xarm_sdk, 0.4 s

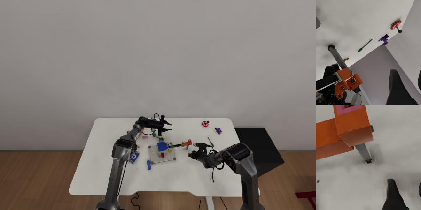R 364 -168 45, 57 13 -82, -2 -99 -16, 31. L 514 8 150, 15 -86 -48, 82 -16 55, 26. Camera -49 76 1019, 67 2 -75, 1 -100 -2
right.set_servo_cartesian([363.6, -168.1, 45.0, -168.6, -33.7, -7.4])
right.set_gripper_position(265)
left.set_servo_cartesian([513.6, 8.0, 150.1, 131.1, 43.0, 40.9])
left.set_gripper_position(225)

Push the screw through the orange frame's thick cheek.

right.set_servo_cartesian([321.6, -240.6, 62.0, -174.1, -7.6, -18.3])
right.set_gripper_position(337)
left.set_servo_cartesian([513.6, 8.0, 150.1, 131.1, 43.0, 40.8])
left.set_gripper_position(224)
